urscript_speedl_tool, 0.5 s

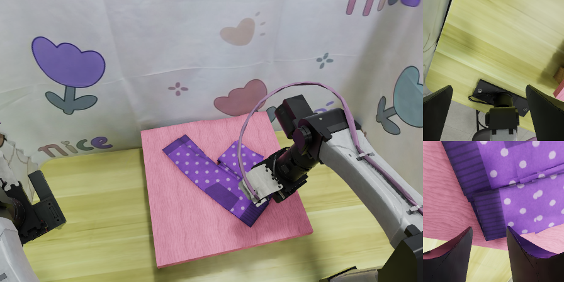R 147 689 338, -38 92 -4, -57 -20 79, 40. L -321 579 177, -26 92 30, 82 5 56, 87. Camera 834, 0 84 55, 100 0 0

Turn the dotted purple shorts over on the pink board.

speedl(in_tool([-0.010, -0.006, 0.031, 0.00, 0.00, 0.00]), a=5) # right
rq_move(140) # right
speedl(in_tool([0.000, 0.000, 0.000, 0.00, 0.00, 0.00]), a=5) # left
rq_move(0) # left
